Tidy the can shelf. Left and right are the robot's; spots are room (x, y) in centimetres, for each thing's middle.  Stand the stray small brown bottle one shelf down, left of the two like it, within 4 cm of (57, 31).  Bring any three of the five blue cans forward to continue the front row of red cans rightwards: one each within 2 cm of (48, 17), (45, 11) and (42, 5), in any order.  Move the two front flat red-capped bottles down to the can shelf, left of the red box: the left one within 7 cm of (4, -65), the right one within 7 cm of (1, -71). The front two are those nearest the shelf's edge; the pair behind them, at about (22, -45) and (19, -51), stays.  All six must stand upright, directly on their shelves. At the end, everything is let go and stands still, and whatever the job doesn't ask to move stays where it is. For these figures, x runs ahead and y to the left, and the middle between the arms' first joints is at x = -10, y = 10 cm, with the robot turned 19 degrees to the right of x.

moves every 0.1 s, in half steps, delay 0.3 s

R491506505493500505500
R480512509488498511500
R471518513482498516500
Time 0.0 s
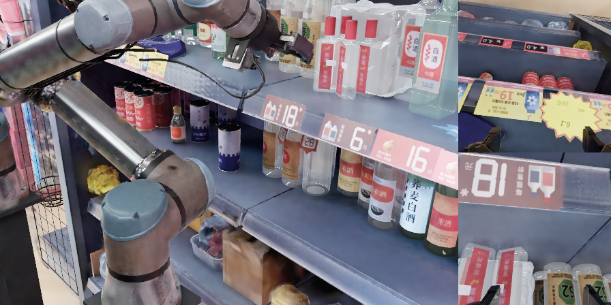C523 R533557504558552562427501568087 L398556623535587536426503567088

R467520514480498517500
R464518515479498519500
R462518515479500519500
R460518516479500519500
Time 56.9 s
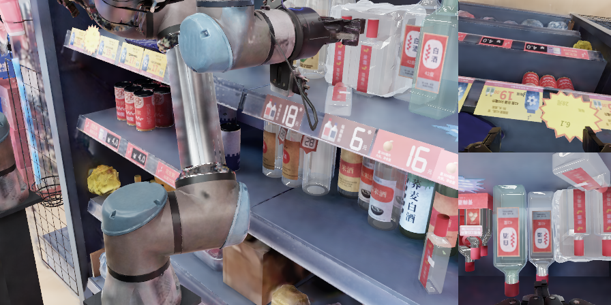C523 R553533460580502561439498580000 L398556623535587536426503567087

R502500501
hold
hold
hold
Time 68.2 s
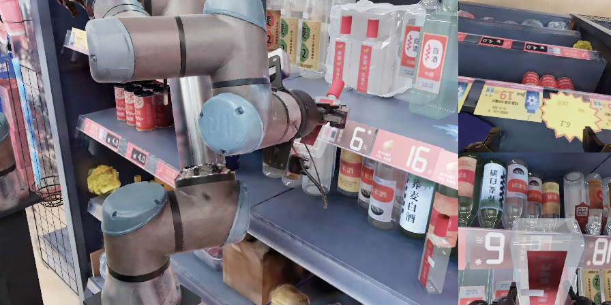C523 R542569457556518581418500557049 L398556623535587536426503567087

R497526469527506481490
R499528470527506481490
R502530470527506481490
R503532471528506479490
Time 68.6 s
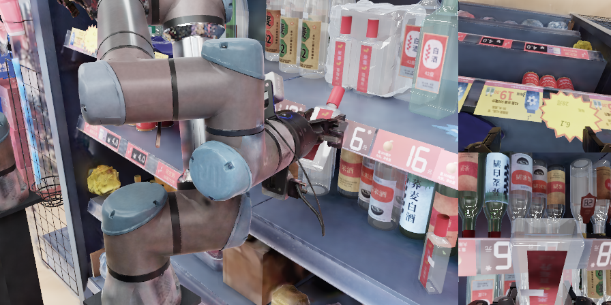C523 R542571453559504580419500559049 L398556623535587536426503567087

R503532471528506479490
R505534473528506479490
R506536474527504481490
R508538475527504481490
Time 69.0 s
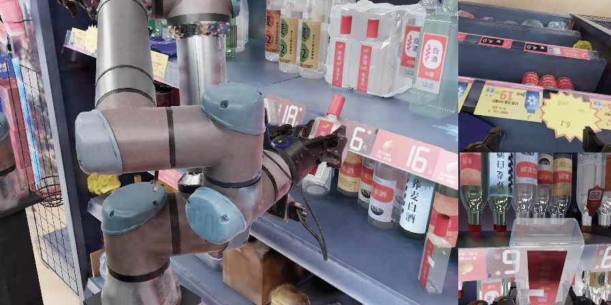C523 R542575449561491579421500561049 L398556623535587536426503567087

R509540476527504481490
R507532482521504484490
R508534484521504484490
R510534485520504485490
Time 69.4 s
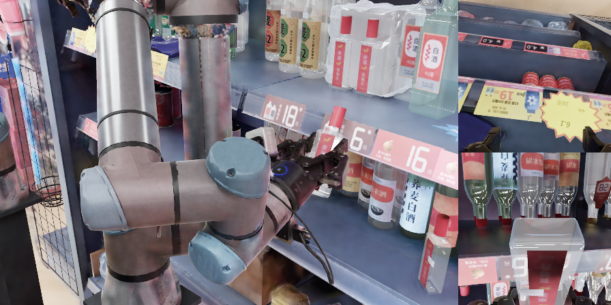C523 R542579446561477576422500563049 L398556623535587536426503567087

R513538485521504484490
R516540484521504484490
R516540484521504484490
R516542487518504484490
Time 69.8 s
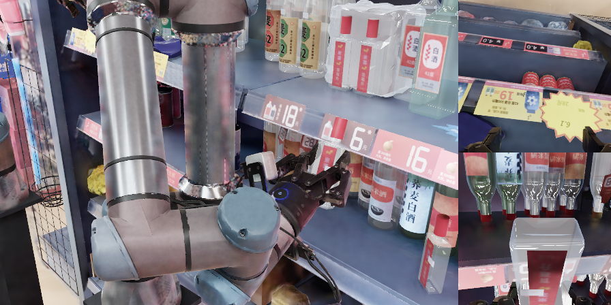C523 R543583443560466573423500564049 L398556623535587536426503567087

R517542488518504484490
R519542490517504486490
R520542488517504486490
R522542489517504486490
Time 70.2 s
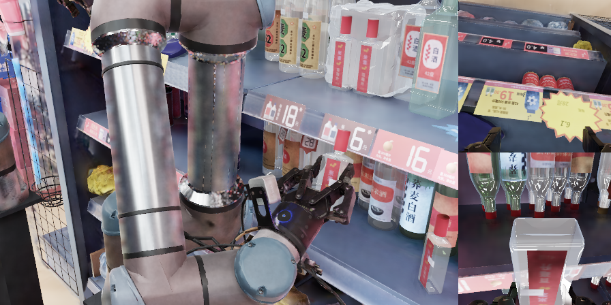C523 R545588442558456568424500565049 L398556623535587536426503567087

R523542491516504487490
R524542494516504487490
R524542494515504489490
R525542495515504489490
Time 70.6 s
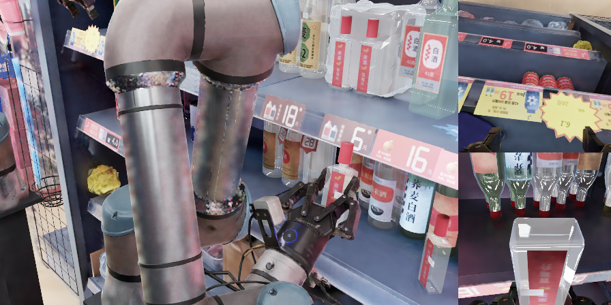C523 R548593440556448564425500566049 L398556623535587536426503567087

R525540495515504489490
R525540498513504490490
R527540499512504492490
R527540499509504492490
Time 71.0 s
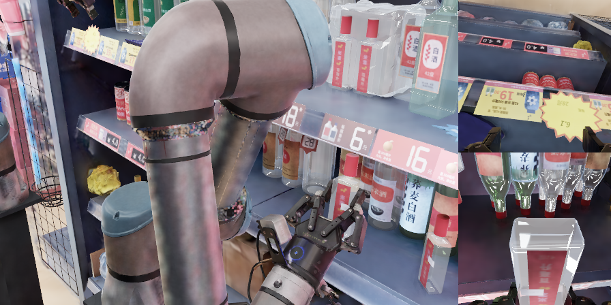C523 R550598440554441560426500567049 L398556623535587536426503567087

R528540500509504492490
R528538500509504492490
R530538502508504494490
R530538502508504494490
